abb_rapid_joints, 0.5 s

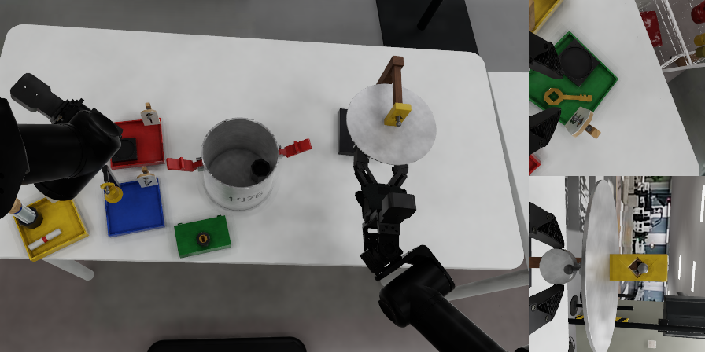R joints -8 -42 49 -81 -39 -30 -37, 572 -304 151, 99 -12 -1, -12 -99 0, 45. L joints -97 16 -156 -77 -158 -30 39, 577 358 83, 27 48 -84, 85 -52 -2, 33. Camera 168 21 962, 36 -9 -93, -2 -100 8
T_ROB_R: MoveAbsJ [-8.4,-42.1,48.6,-80.9,-38.9,-29.5,-37.3], vmax, fine, tool0;
T_ROB_R: g_MoveTo 45.4;
T_ROB_L: MoveAbsJ [-97.0,16.2,-155.7,-76.6,-157.7,-29.9,38.8], vmax, fine, tool0;
T_ROB_L: g_MoveTo 33.0;

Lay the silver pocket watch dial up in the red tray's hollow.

T_ROB_R: MoveAbsJ [-4.4,-44.9,49.2,-85.9,-37.1,-30.9,-40.9], vmax, fine, tool0;
T_ROB_R: g_MoveTo 0.0;
T_ROB_L: MoveAbsJ [-103.3,22.9,-146.5,-75.6,-146.9,-23.4,50.9], vmax, fine, tool0;
T_ROB_L: g_MoveTo 34.1;
